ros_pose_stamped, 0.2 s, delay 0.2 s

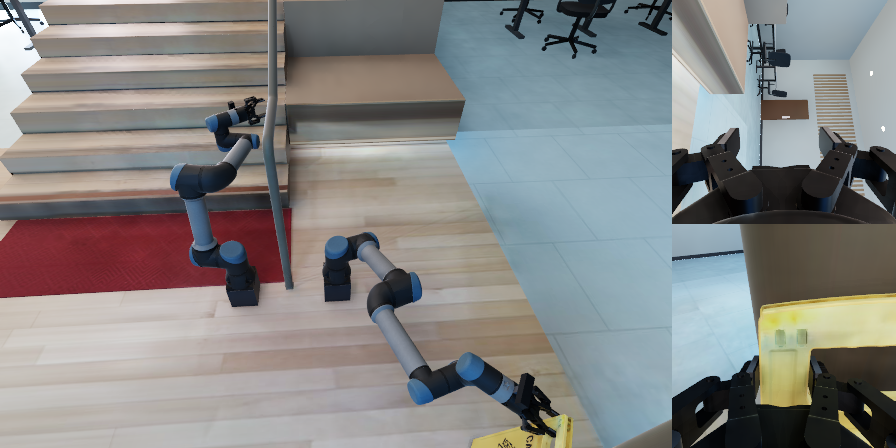R -878 -813 562, -52 -79 -31, -83 56 -5, 39. L 616 92 793, 54 -84 0, -1 0 100, 72. Camera -1159 -170 1700, 70 -5 -71, -7 -100 0
right_pose: {position: {x: -0.8777, y: -0.8132, z: 0.5615}, orientation: {x: 0.367, y: -0.723, z: 0.292, w: 0.507}}
right_gripper: {position: 0.0389}
left_pose: {position: {x: 0.6163, y: 0.0915, z: 0.7931}, orientation: {x: 0.679, y: 0.198, z: 0.203, w: 0.677}}
left_gripper: {position: 0.0723}

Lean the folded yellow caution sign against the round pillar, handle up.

right_pose: {position: {x: -0.8769, y: -0.8157, z: 0.5613}, orientation: {x: 0.368, y: -0.722, z: 0.292, w: 0.507}}
right_gripper: {position: 0.0004}
left_pose: {position: {x: 0.6161, y: 0.0915, z: 0.7933}, orientation: {x: 0.679, y: 0.198, z: 0.202, w: 0.677}}
left_gripper: {position: 0.0721}
